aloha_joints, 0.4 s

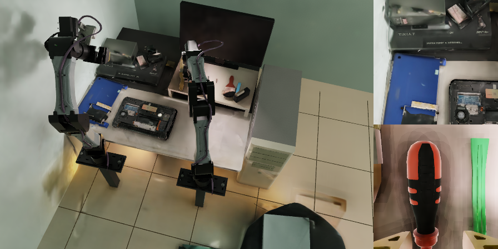R joints 18 120 103 -57 4 13, 450 -95 106, 29 1 -96, 9 -100 1, 34. L joints 15 78 112 -86 10 12, 276 275 375, 62 -2 -78, 0 -100 2, 94. Camera -473 -274 1284, 49 12 -86, 23 -97 0
[0.263, 1.356, 1.950, -1.510, 0.180, 0.204, 1.00, 0.319, 2.086, 1.795, -0.991, 0.078, 0.219, 0.36]

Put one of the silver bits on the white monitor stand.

[0.263, 1.356, 1.950, -1.510, 0.180, 0.204, 1.00, 0.299, 1.833, 1.501, -1.009, 0.045, 0.039, 0.27]
